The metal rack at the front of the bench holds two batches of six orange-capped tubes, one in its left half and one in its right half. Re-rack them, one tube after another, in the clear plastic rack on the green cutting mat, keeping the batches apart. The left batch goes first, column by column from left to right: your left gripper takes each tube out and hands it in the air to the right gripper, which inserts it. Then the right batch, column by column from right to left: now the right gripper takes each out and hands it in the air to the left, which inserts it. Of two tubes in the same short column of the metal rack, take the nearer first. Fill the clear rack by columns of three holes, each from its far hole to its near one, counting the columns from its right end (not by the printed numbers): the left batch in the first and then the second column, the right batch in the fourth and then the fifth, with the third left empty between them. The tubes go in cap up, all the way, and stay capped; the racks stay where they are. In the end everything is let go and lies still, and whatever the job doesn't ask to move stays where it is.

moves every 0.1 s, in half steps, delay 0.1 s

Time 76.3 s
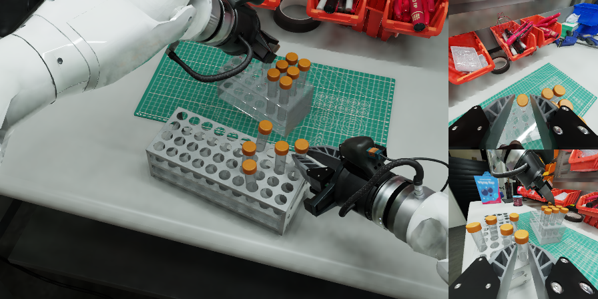C553 R524666375439535571576500565015e612610263 L517659428557569546561502421026e431598329

R500500500500500500494
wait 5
L498490498
L497482497
R500492502497500507490 L494456491500500500505
R503482503494500511490 L494436483500500500506
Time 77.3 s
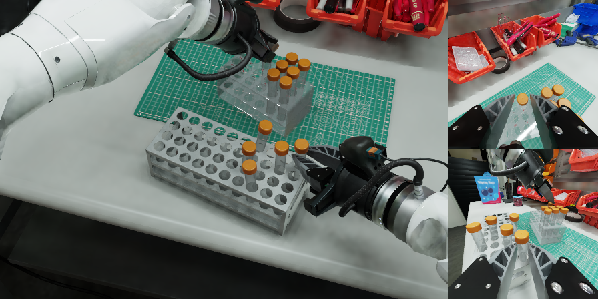C553 R524666375439534571576501565015e612610263 L516657427556569545561502421027e430596328

R503472505495500507490 L497420468
R503466503 L500416451
R501450504 L504422436500502498500
R498442502 L507428429
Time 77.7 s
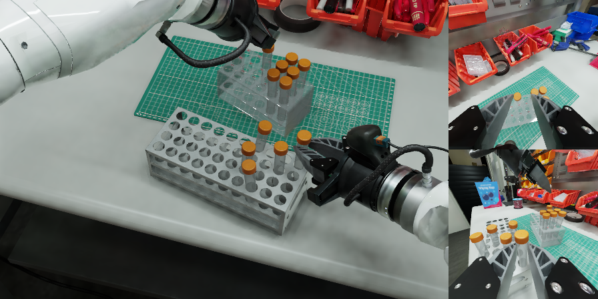C553 R524661375437534570576506565015e612609262 L515644419556569545562502421032e424590325

R498420502 L508434425
R498402502 L508432423
R494386520 L508432423
R489382535 L508432425500502498500
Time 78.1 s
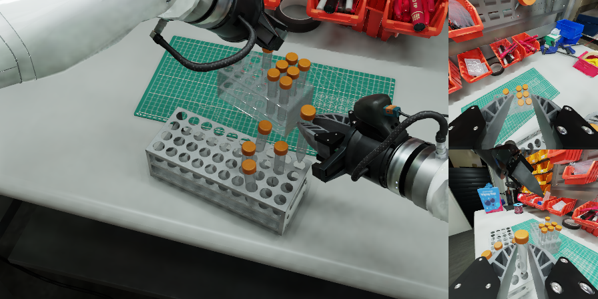C553 R524643376437534570576507565015e611605262 L516630403556569545561501421032e415584318

R480416566e479486554 L508440433
R474450589e466494579 L506446443e485460468
R477488573 L504464460e492460471
R484496549 L497476478
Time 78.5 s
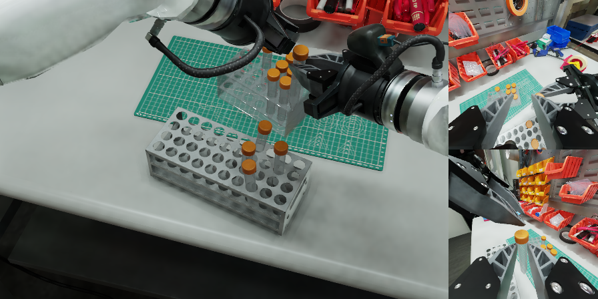C553 R520631389437533570576506565015e608602269 L518621392558569543561499421032e412580314

R493502522 L498490490
R497500507 L499496496
hold
hold
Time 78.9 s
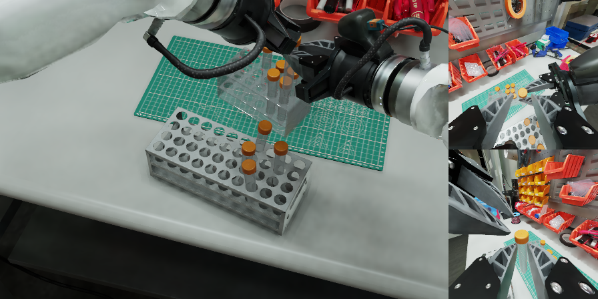C553 R519631393437534570576506565015e605601274 L517619390557569544561500420032e411577312

L507508505
L512516510
L517522513
L515522513e521486504
L512518510e518482500
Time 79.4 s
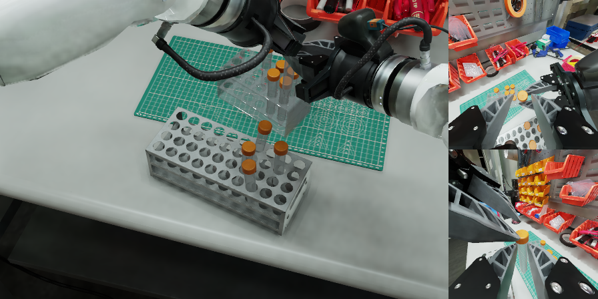C553 R519631393437533570576506565015e605601274 L520622391558569544561500420032e413577313

L506512509
L503504505
L502502502
L502502502498500500482
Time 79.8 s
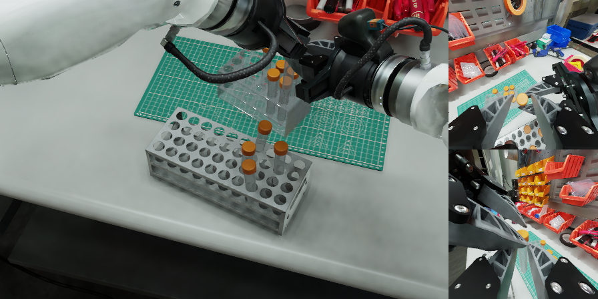C553 R519631393437533570576506565015e605601274 L521624393557569544561500421032e416575313

L502502502498500500482e505490497
L502502500500500500490e505490495
L500500500500500500494
L500500500500500500494
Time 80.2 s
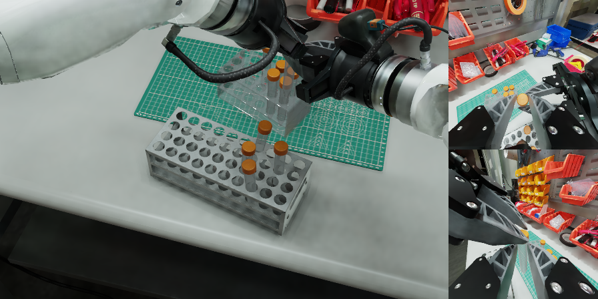C553 R519632393437534570576506565015e605601274 L521624393557569544561500421020e416574313

L500500500500500500494
L500500500500500500504
hold
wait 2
R500498500500500500514
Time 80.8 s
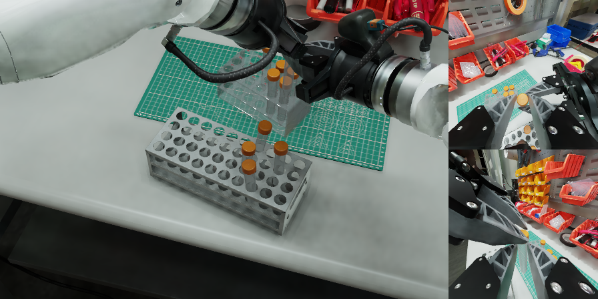C553 R519631393437534570576506565015e605601274 L521624393557569544561500421020e416574313

R500500500500500500512
R500500500500500500509
hold
hold
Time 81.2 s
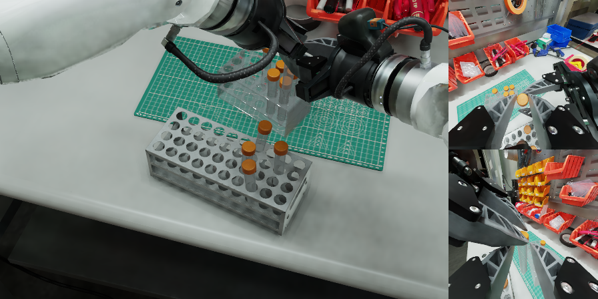C553 R519631393437533570576506565026e606601274 L521624393557569544561500421020e416574313

hold
R508502492 L498498509
R519502482 L494500518
R529512455 L483502545
R534522431502500498500 L477506564
R519546416503502495500 L469508584
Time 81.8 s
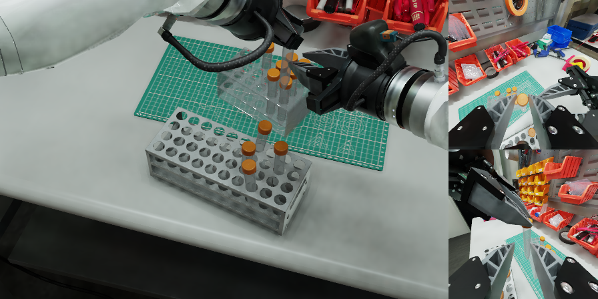C553 R523632387437533570575505565026e609603268 L520623398558569544560500420020e418575314

R500560414 L465510594500498502500e540506522
R484584418499498496500 L467526593e542512526
R487594429 L469544591
R489600457500500498500 L479564564500496502500
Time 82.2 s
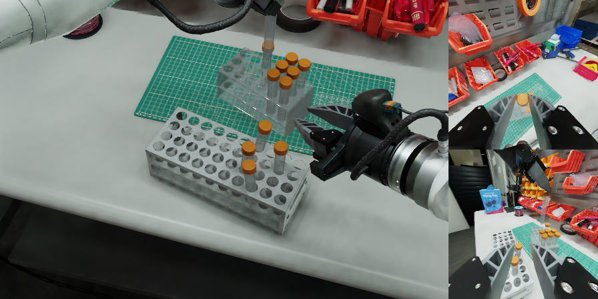C553 R523644372438533571576501565026e613607257 L515626415558569544560501420020e425577319

R491600479500500498500e501538504 L489574541
R494578493e498530511 L498560517
R498552498 L495542507
R501522504 L497518503
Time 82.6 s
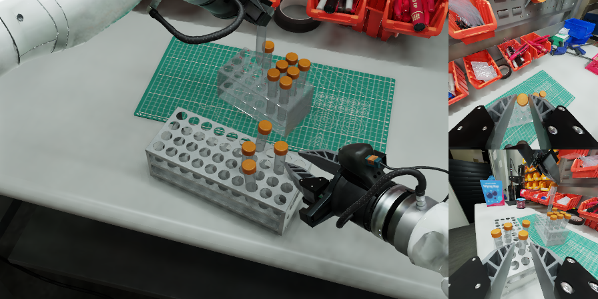C553 R521661368438534571576500565026e614613256 L514637422557569545561502421020e428582323

R502512502 L496510501
L497504503
L497504503
L496504501
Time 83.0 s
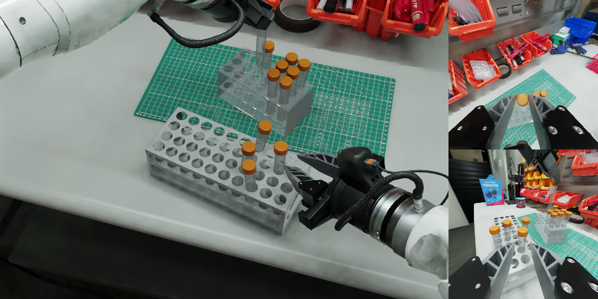C553 R521662368439534571576500565026e614613256 L513638422556569545561502421020e428583323

hold
hold
hold
hold
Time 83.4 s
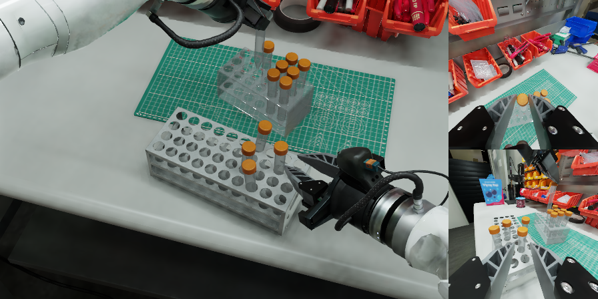C553 R521662368439534571576500565026e613613257 L513639423556569545561502421020e428583323

R497504503 L502508500502500498500
R493506506 L502514500
R490510508 L502530498
R490510510 L502538500
R488510511 L500554498
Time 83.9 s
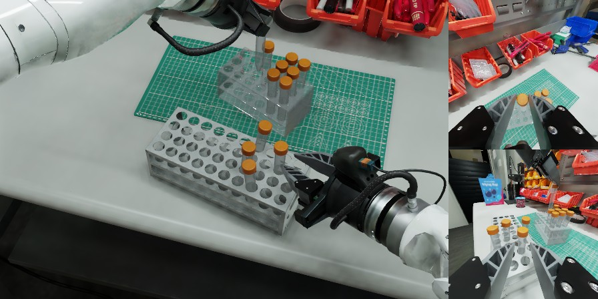C553 R520664369439534571576500565026e613614259 L513642423557568546561502421020e427585323

R488508513 L500562498
R486508513 L499562496
R487508515 L499556496e490530508
R488504513 L500540498e491526506
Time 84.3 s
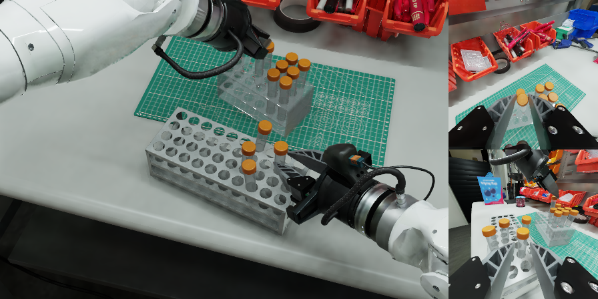C553 R517666372439534571576500565026e612614263 L513655423557569546561503421020e426589325

R492502510 L502528498
R495498505 L502514500
R497498503 L500508500
R498498502500500500482 L502502500502500498514
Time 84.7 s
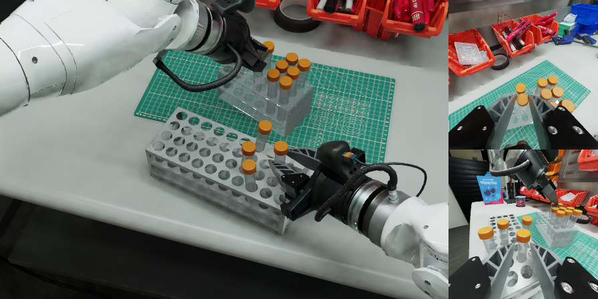C553 R516666373439534571576500565026e611615265 L513659423557568546561502421020e425592326

R500498502500500500482 L502500500502500500507
R500498500500500500491
R500498500500500500494
R500498500500500500494
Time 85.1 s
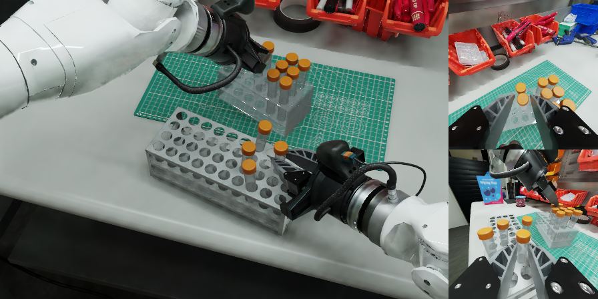C553 R516666373439534571576500565015e611615265 L513659423557568546561502421027e425592326

R500498500500500500494
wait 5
L498490498
L495482497
R500492498509500502490 L492460493500500498505
R500482498517500502490 L489444486500500498505
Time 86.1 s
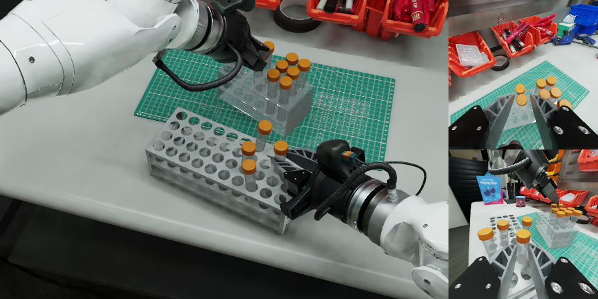C553 R516664374438532572576498565015e611615265 L513656422557568546561502421029e423590324

R499480496509500502490 L492428471
R499476496 L493422457
R498456500 L497424441498500498500
R498444502 L500430434
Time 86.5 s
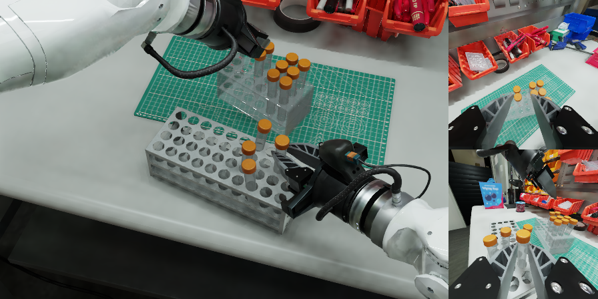C553 R516659373438529573576497565015e612614263 L511642413557569545561501421031e418585320

R498422502 L501434430
R498406502 L501436428
R494388518 L501436428
R493384534504500499504 L503434430500502500500
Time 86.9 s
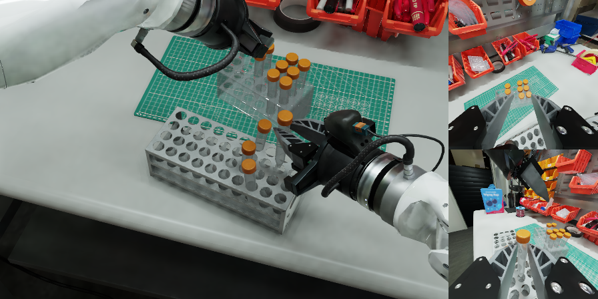C553 R516646374438530573576498565015e612610262 L511631401557569545561501421031e411580314

R488414566504500499490e480488549 L501442438
R483450592504500499494e469500572 L501448449
R484486577500500502494 L498466464
R489498552500500500494 L499476478
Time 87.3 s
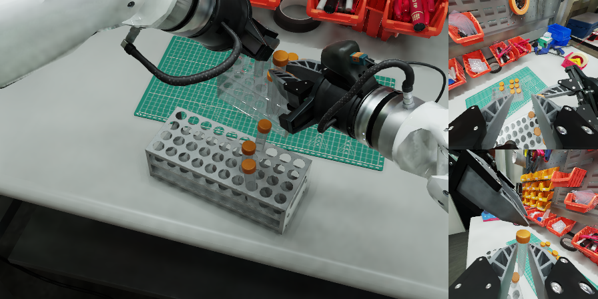C553 R514631387439528574576496565015e608607270 L511621389557569544561501421031e407577308

R495504524 L498490490e502484489
R497502507 L500496498e505486493
hold
hold
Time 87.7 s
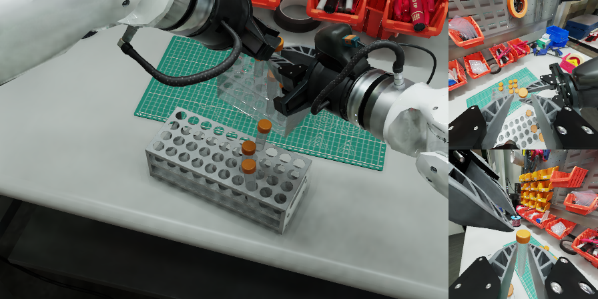C553 R513631391439528574576496565015e606607275 L511619387557569545561501421031e407575306

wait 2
L507508505
L514514509
L515522511
L513522514e520488508
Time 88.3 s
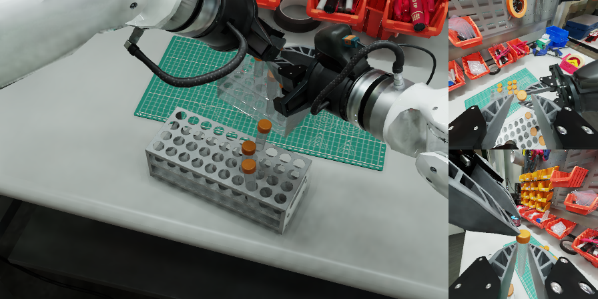C553 R513631391439529574576496565015e606607275 L514620388558569544561501420031e409574307

L509518512e519486504
L504512509
L503506505
L503504503
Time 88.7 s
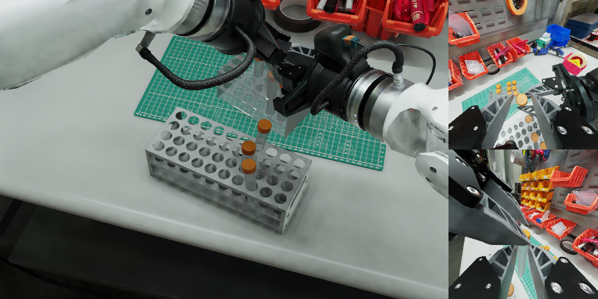C553 R513631391439529574576496565015e606607275 L515623390557569545561501421031e411573308

L500506502498500500482
L498504502498500500482e506492499
L498504500498500500490e505492497
L500502498498500500494
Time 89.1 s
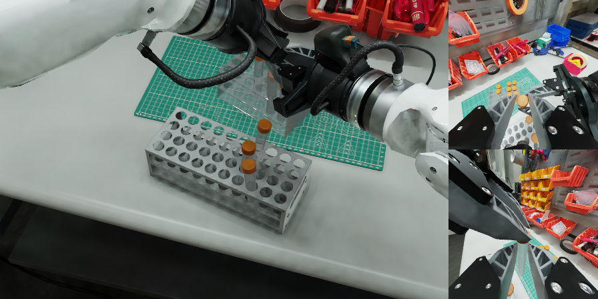C553 R513631391439529573576496565015e606607275 L515623391557569544561501421020e411572308

L500502500500500500494
L500502500500500500494
L500502498500500500504
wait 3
R500500502500500500514
R500500502500500500512
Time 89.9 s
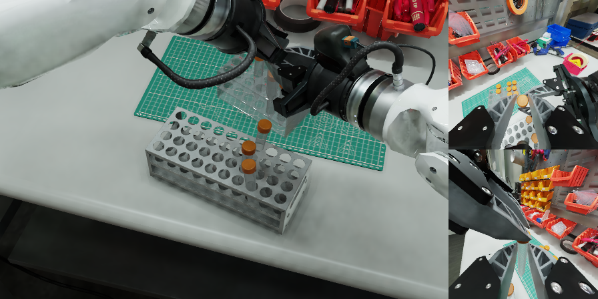C553 R513631391439529573576496565017e606607275 L515623390557569544561501421020e412572308

R500500500500500500508
L499496504
L501496504
L501498504
R510500490 L498498511
R520502477 L496498519
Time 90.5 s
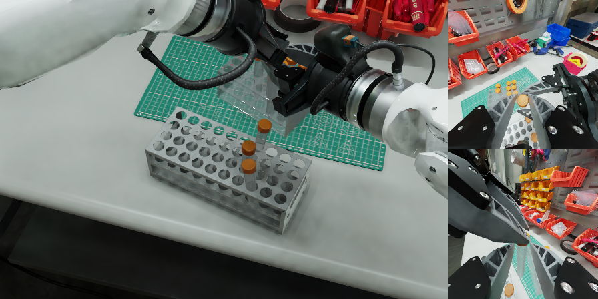C553 R513631391438528573576496565026e606607274 L515623390557569544561500421020e412572308

R527514445 L491502541
R525526419496500499500 L486506556
R503546403494500499500 L478508578
R480560400494500499500 L474510589500498502500
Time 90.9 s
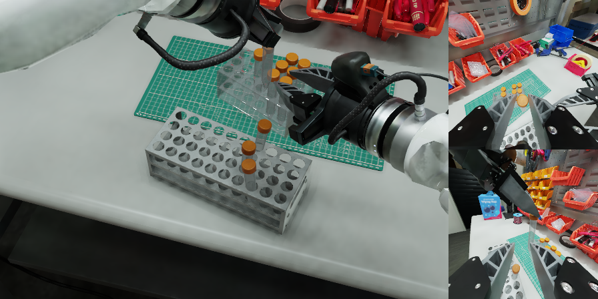C553 R517634379439529573576496565026e611608265 L513623399558569544560501420020e415573311

R466578401492500500500 L476530587
R468584409492500500500 L483548580500498502500
R475598440492498500500 L489566554
R483608467492498500500e497540505 L495568534
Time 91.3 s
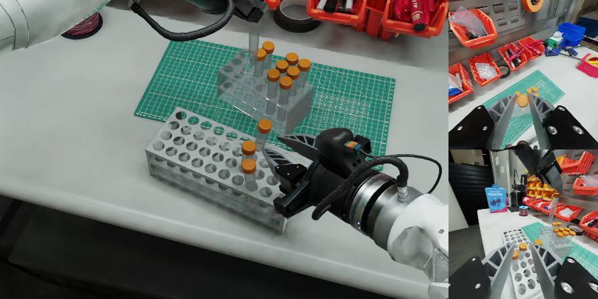C553 R512648362439532573576498565026e614612256 L510629415557569545561502420020e421576317

R491588488492500500500e496536511 L501554512
R495560495 L501536504
R498524502 L502516502
R500514500 L500510500
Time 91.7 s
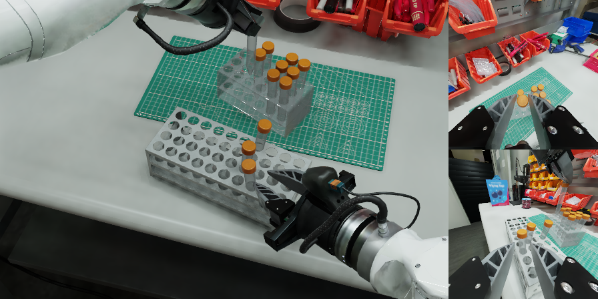C553 R510661360439534571576500565026e613617257 L509637418556569545561502421020e423580320

R500504500 L500504500
R500504500
R502504500
R502504500
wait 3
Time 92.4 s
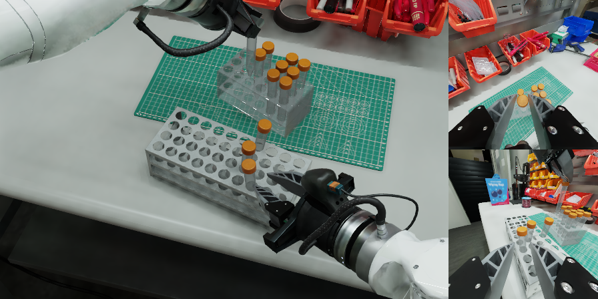C553 R510662360439535571576500565026e613618258 L509638418556569545561502421020e423580320

hold
R498504502 L500508502
R495506507 L498514502502500498500
R490510510 L498530500
R488510513 L498542498
R486510513 L498554498
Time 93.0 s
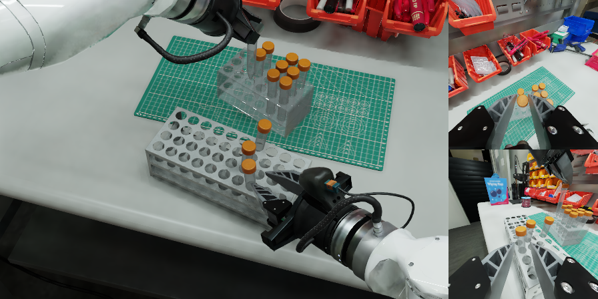C553 R509664362439535571576500565026e612619260 L510643418557568546561502421020e422582320

R487508515 L498560500
R485508514 L496560499
R485506514 L498556498
R488504511 L498540498
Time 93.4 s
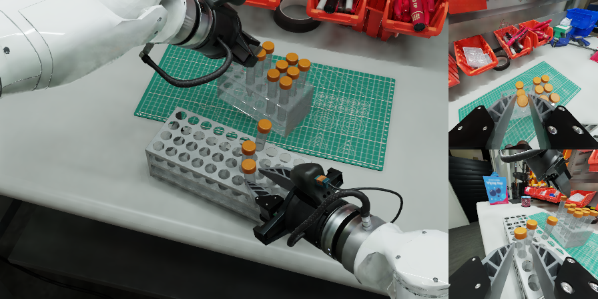C553 R506666364439535571576500565026e611619264 L510654418557568546561502421020e421586322

R490502510 L498530498e493522506
R493500508 L498514500e493516504
R495498503 L502506500
R498498500500500500482 L500500500500500500514
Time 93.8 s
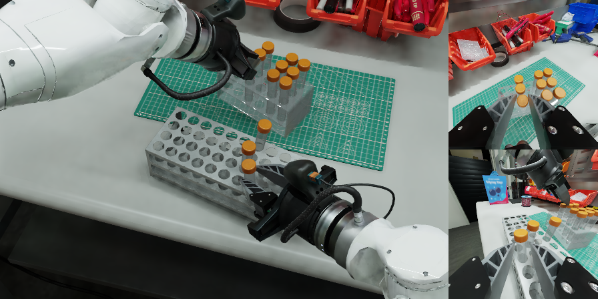C553 R505666366439535571576500565026e610620266 L509658418557569545561502421020e421589323

R498498500500500500482 L500500500500500500507
R498498500502500500491
R498498500502500500494
R498498498500500502494
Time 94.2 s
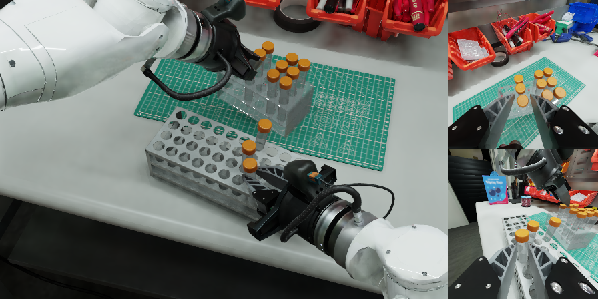C553 R505666366439535571576500565015e610620266 L509658418557569545561502421027e421589323

R498498498500500500494
hold
hold
hold
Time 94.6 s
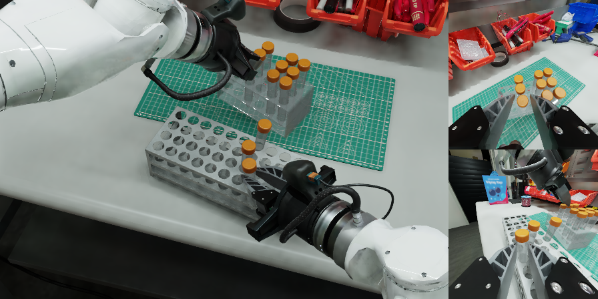C553 R505666366439535571576500565015e610620266 L509658418557569545561502421027e421589323

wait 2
R502492500506500509490 L498486498500500500505
R505484497510500516490 L495472495500500500505
R507484494505500511490 L492436483
R506480499 L489410470
